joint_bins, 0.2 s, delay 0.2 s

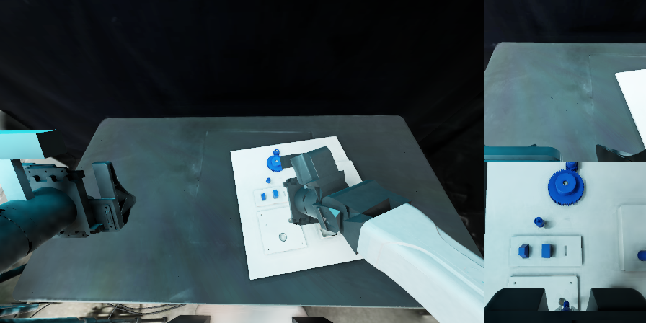R joints 21 104 75 -37 4 12, 362 -112 65, 40 8 -91, 16 -99 -2, 9. L joints 1 72 72 -41 -1 0, 338 258 233, 75 2 -67, 2 -100 -1, 74. Camera 232 14 552, 51 3 -86, 1 -100 -2

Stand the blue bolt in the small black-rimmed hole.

128 128 128 128 128 128 0 128 128 128 128 128 128 255
